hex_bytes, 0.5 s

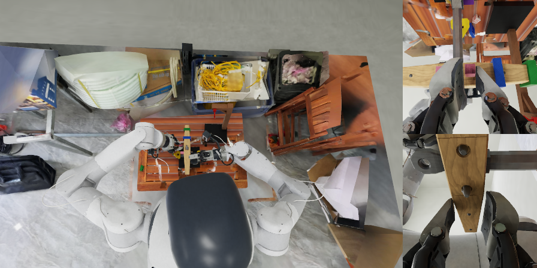R -49 1096 223, -99 0 -13, 0 100 0, 31. L -109 1088 284, 50 87 6, -4 -4 100, 11. Camera 1325, 0 95 30, 100 0 0

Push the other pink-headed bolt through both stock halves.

800800800800800800E4F7E97FF8137F881A801C6B
